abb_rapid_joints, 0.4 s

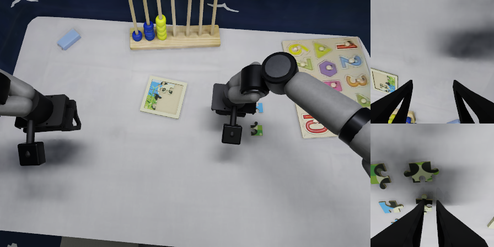R joints -48 27 -60 -78 -54 -41 -66, 459 -74 29, 5 -2 -100, 10 99 -2, 18. L joints -36 70 -34 -97 -63 -75 -33, 381 311 124, -1 -17 -98, 0 98 -17, 60. Camera 163 34 777, 33 1 -94, 1 -100 -1
T_ROB_R: MoveAbsJ [-47.6,26.5,-59.6,-77.9,-53.6,-41.0,-65.7], vmax, fine, tool0;
T_ROB_R: g_MoveTo 17.5;
T_ROB_L: MoveAbsJ [-36.4,70.1,-34.0,-97.1,-62.6,-75.4,-32.7], vmax, fine, tool0;
T_ROB_L: g_MoveTo 59.8;

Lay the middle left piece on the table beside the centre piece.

T_ROB_R: MoveAbsJ [-42.9,17.0,-58.0,-80.6,-42.2,3.5,-79.7], vmax, fine, tool0;
T_ROB_R: g_MoveTo 18.3;
